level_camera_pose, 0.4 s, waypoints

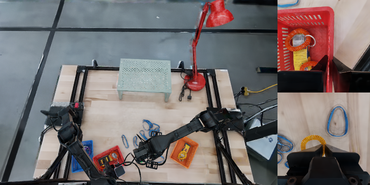R 87 962 103, 2 100 1, -19 1 -98, 3. L -129 972 5, 9 95 28, 43 22 -88, 3. Camera 1019, 1 90 43, 100 -1 0
R522741276502600501481501402003 L468743251509595528543522412003

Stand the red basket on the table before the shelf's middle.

R541737276501600501481501402000 L474732261510595528540522411000
